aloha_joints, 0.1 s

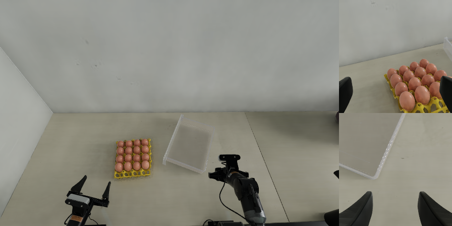R joints -1 50 -38 2 49 -2, 223 -301 205, 55 -1 -84, -1 -100 1, 49. L joints -9 1 0 -21 10 28, 182 254 215, 97 -21 -12, -22 -97 -13, 98. Camera -49 -26 968, 63 -4 -78, -3 -100 3
[-0.159, 0.019, 0.006, -0.365, 0.179, 0.490, 1.00, -0.026, 0.871, -0.668, 0.032, 0.852, -0.041, 0.50]

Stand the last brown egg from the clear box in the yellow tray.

[-0.159, 0.019, 0.006, -0.365, 0.179, 0.490, 1.00, -0.029, 0.867, -0.676, 0.049, 0.847, -0.058, 0.49]
